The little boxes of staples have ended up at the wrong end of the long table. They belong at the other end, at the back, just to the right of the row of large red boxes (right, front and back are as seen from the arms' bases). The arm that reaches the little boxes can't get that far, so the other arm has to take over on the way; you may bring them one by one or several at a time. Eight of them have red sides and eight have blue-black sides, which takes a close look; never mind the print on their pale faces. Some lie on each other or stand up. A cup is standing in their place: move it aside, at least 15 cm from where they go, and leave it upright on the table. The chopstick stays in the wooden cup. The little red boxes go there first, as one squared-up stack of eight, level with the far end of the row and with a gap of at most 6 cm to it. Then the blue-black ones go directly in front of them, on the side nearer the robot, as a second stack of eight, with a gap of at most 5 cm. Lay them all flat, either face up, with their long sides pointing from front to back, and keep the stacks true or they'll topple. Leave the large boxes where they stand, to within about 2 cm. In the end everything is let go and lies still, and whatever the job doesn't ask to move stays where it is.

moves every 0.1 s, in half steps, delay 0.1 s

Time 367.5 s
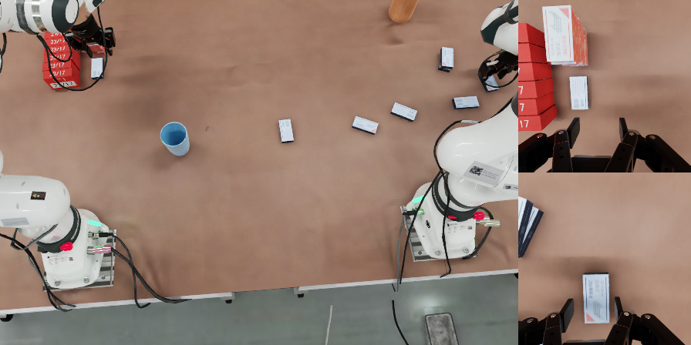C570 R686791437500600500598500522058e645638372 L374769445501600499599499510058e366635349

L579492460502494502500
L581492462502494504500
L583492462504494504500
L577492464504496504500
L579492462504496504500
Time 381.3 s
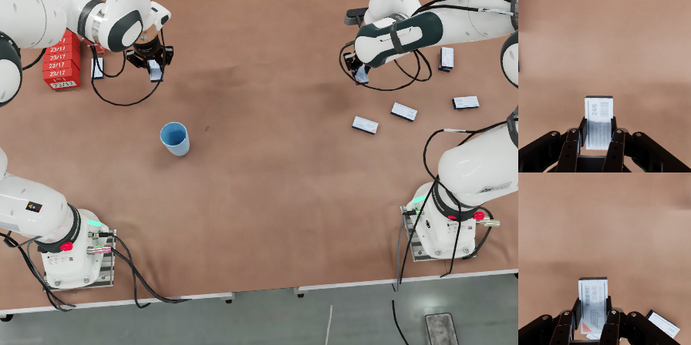C570 R572770429497600500599503517035e616627350 L415770432496600499599504514034e377634346

R412522504500504494490 L416492506502502492490
R418524504500504494490 L422494506502502492490
R416528504500504494490 L422498508502502492490
R414530504500504494490 L420502510502502490490
R418530506500504494490 L426506508502504490490
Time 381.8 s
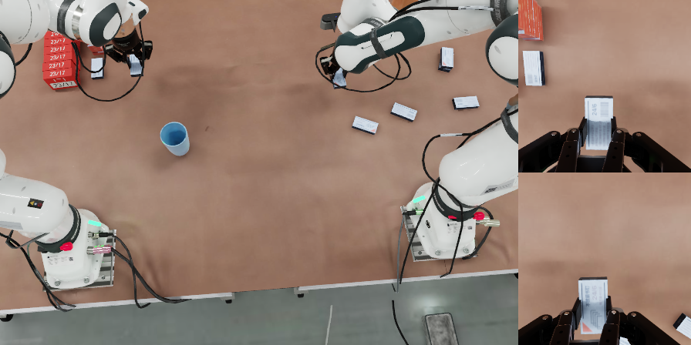C570 R555773428498600500599502516035e612630357 L399771437496600499599504514034e373634347

R414534506500504494490 L426514512502504490490
R412538508500504494490 L426520514502502490490
R418536508502504494490 L432522513502502492490
R416538508502504494490 L430526517502502492490
R416540508502504494490 L428528521502502492490
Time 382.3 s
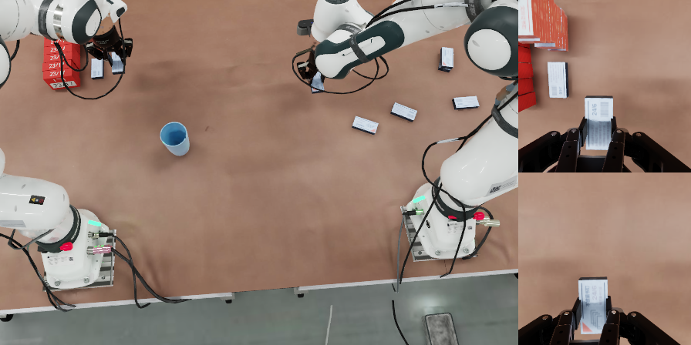C570 R539778426497600499599503515035e606635365 L384774441496600499599504514034e369635349

R420538508502504494490 L433526525502502492490
R418538510502504494490 L431528529502502490490
R418540510502504492490 L431528533502504490490
R422538512504504492490 L435528533502504492490
R426540512504504492490 L445528529504502492490
